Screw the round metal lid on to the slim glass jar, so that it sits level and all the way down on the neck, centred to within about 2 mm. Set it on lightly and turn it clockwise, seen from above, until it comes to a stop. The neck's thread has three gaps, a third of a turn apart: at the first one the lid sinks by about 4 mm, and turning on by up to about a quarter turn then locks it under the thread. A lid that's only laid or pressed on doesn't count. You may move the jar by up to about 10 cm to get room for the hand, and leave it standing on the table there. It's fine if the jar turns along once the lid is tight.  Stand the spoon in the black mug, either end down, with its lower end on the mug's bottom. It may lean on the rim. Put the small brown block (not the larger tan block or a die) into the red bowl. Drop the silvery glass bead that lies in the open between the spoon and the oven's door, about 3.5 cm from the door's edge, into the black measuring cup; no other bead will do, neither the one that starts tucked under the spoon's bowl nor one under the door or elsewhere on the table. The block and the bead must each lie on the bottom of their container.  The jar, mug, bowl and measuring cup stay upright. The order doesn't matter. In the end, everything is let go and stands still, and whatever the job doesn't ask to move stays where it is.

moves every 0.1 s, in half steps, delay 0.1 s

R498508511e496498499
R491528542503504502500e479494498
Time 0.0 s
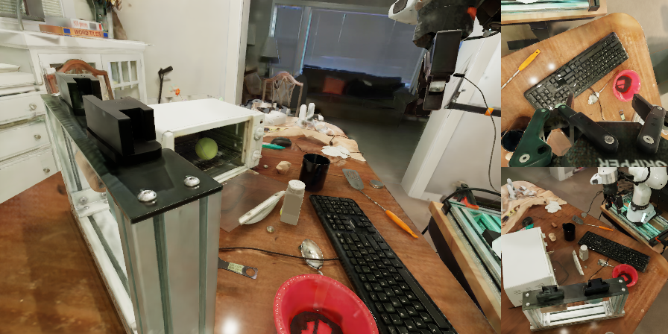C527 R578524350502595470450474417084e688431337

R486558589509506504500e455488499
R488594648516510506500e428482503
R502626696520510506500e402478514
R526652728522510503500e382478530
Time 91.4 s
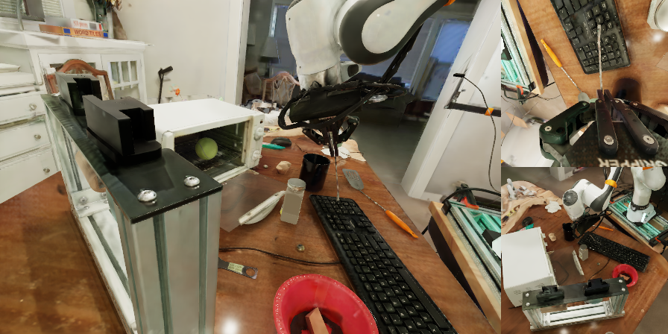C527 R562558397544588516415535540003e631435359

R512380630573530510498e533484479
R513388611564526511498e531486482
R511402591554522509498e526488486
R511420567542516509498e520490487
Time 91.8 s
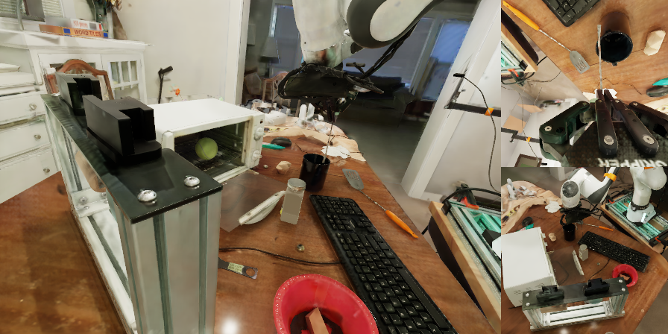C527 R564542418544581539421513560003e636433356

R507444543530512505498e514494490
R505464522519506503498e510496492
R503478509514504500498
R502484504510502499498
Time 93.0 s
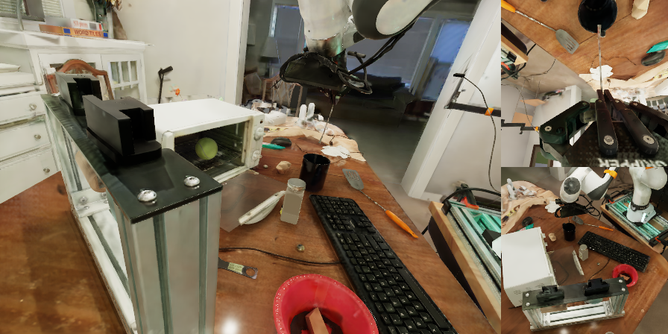C527 R564533425544575550425500566003e638432355

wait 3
R503524499
R503548499
R502572501497500501498
R498590503
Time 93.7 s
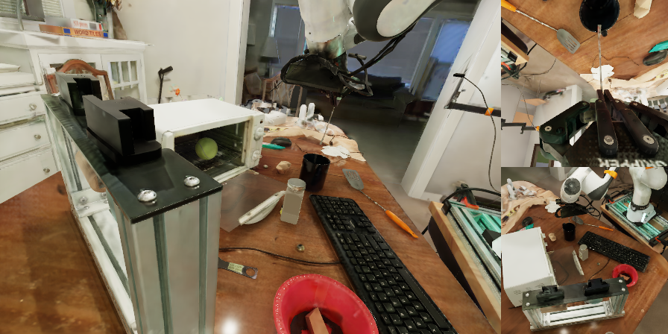C527 R566535425545574550426501567003e637432355

R492600504
R489602505
R486602503
R484600502
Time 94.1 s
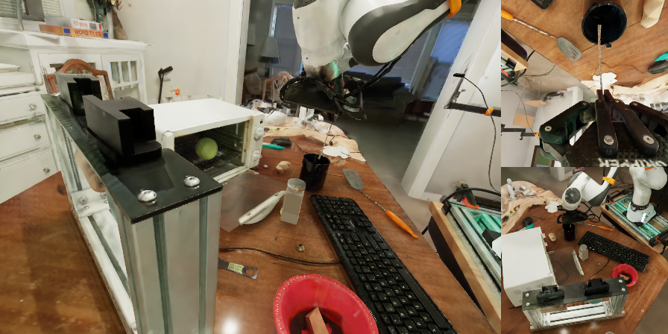C527 R566547425546574549426502567003e633434357

R484596499
R486592500498498506498
R487578501498498506498
R489566502
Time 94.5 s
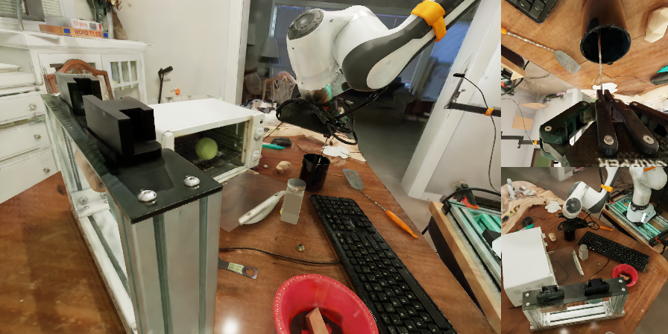C527 R566559424546574549426501567003e627437359

R489554502
R489550502
R491538503
R491530503
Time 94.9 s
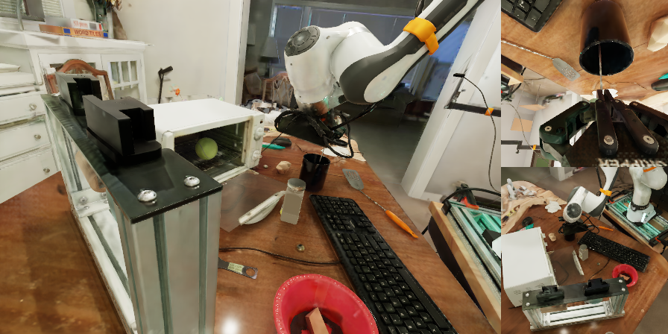C527 R566565424545574550425501567003e624439361

R491522503497498505527
R489518502497498505527
R489516502497498505525
R489516502497498505516
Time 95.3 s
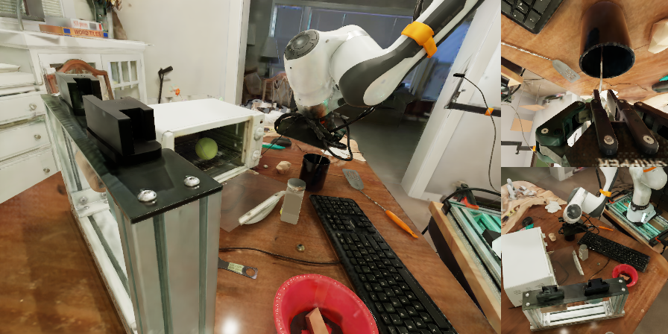C527 R565566424545574550425501567018e623440361

R492516502498498503507
R496512502
R489492491
R482470481
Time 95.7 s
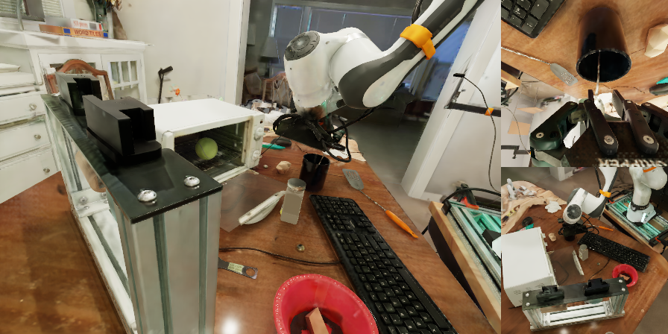C527 R564568424544575549425500566030e622440361

R467446466500502500540
R460424452500502500540
R459406439499504497540
R458396429498504496540
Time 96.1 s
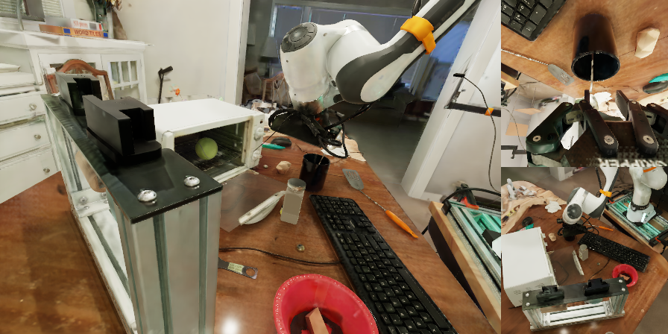C527 R559563422542576551424498565045e623440360

R464400431496504495535
R470410437494502494526
R487438455494502494517
R499462468493502493508
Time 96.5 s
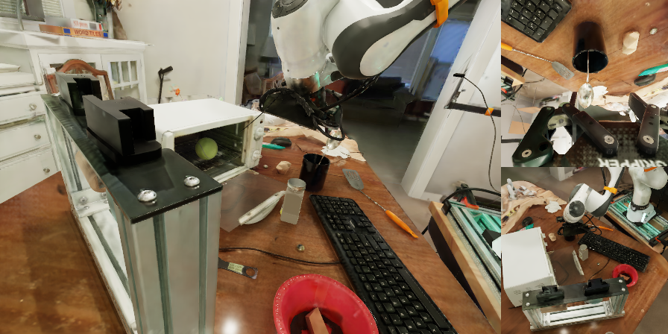C527 R552551414541575552424496565080e625438357

R509480479493502493500
R512486482493502493500
R512486482493502493500
R512486482493502493500
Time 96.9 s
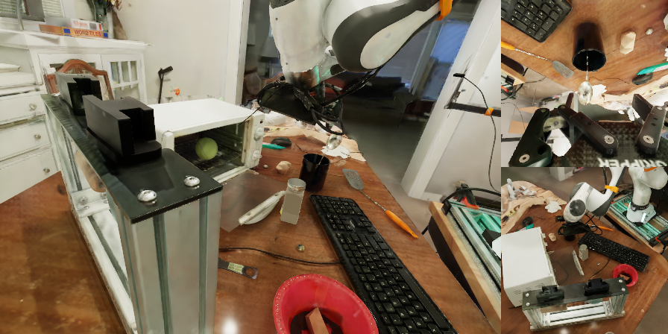C527 R551549413541575552424496565085e625437356

R508486484494502494500
R503486488
R501490491
R501496496
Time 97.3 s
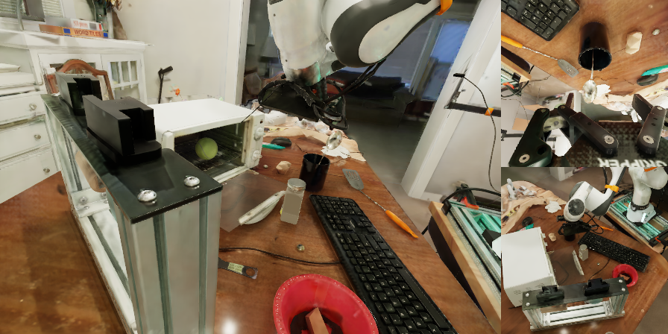C527 R552548411543576549425500566085e625437356

hold
hold
hold
hold
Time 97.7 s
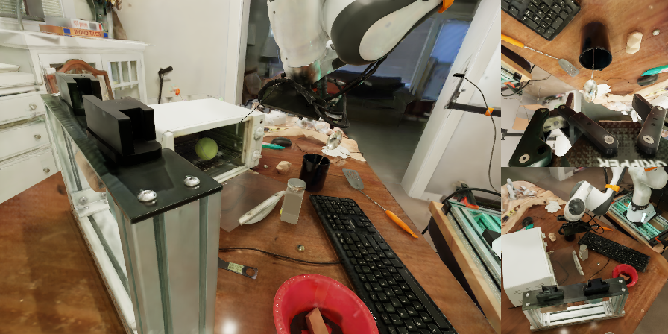C527 R552547411544576549425501566085e626437355

hold
hold
hold
hold
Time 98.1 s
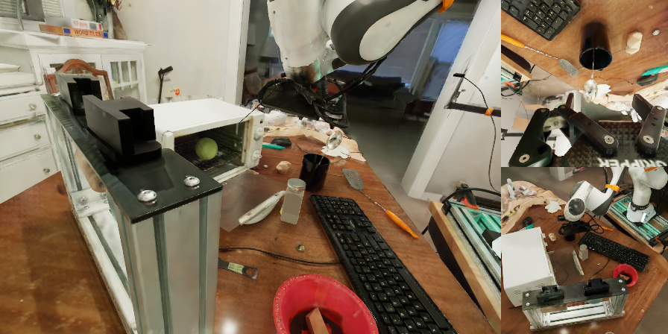C527 R552547411544576549425501566085e626437355

hold
hold
hold
hold
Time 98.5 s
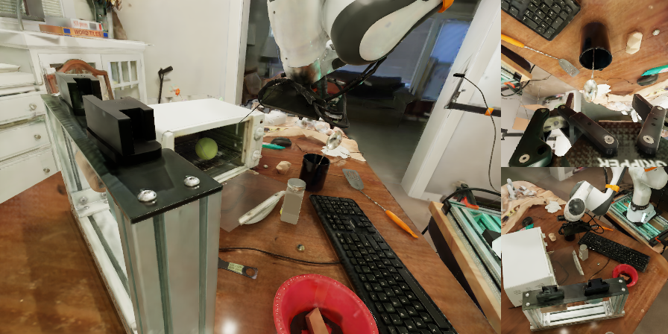C527 R552547411544576549425501566085e626437355

hold
hold
hold
hold
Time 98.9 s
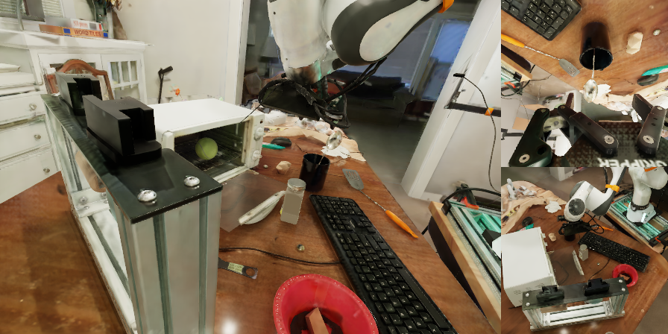C527 R552547410544575549425501566085e626437355

done
